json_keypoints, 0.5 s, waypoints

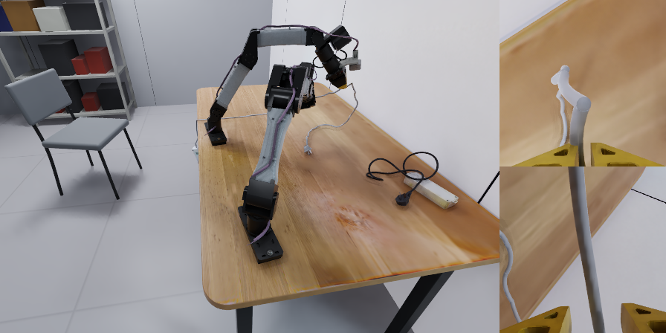R 406 202 174, 58 66 -47, 1 57 82, 25. L 523 135 244, 60 -20 -78, -54 -81 -21, 5. Camera -176 -779 585, 25 78 -57, 95 -30 1
{"right": {"points": [336.0, 122.6, 230.9, 405.6, 189.0, 155.7, 406.2, 214.8, 192.4]}, "left": {"points": [451.4, 158.6, 336.5, 516.5, 124.5, 240.8, 530.2, 145.0, 246.2]}}

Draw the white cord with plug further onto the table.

{"right": {"points": [339.2, 125.0, 229.7, 408.8, 199.8, 166.1, 408.6, 211.4, 182.7]}, "left": {"points": [451.4, 158.4, 336.6, 517.9, 126.5, 241.4, 528.8, 142.7, 245.6]}}
